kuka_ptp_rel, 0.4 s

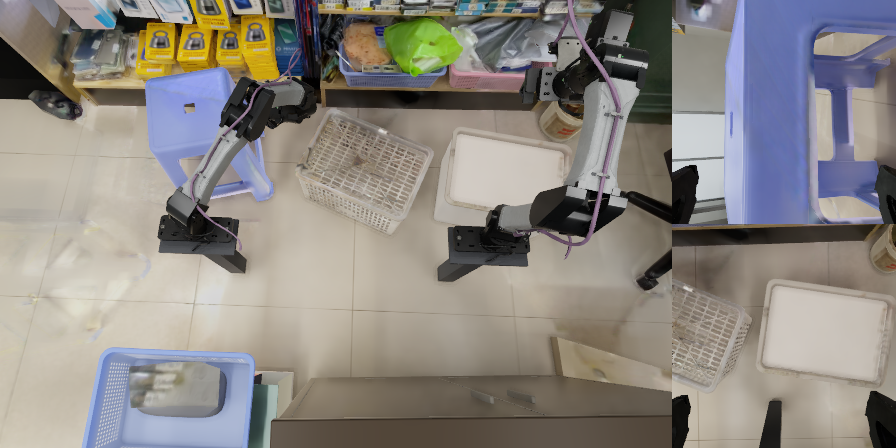R joints -12 74 90 -79 -5 -11, 272 -440 759, 45 0 -89, 0 -100 0, 90. L joints -32 166 121 -82 -67 -50, 429 316 420, 29 91 -31, 8 -35 -93, 90. Camera -284 -1 1507, 29 2 -96, 4 -100 -1

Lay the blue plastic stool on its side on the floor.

L: PTP_REL {A1 0.89, A2 4.10, A3 4.69, A4 -4.15, A5 -1.79, A6 -2.53}
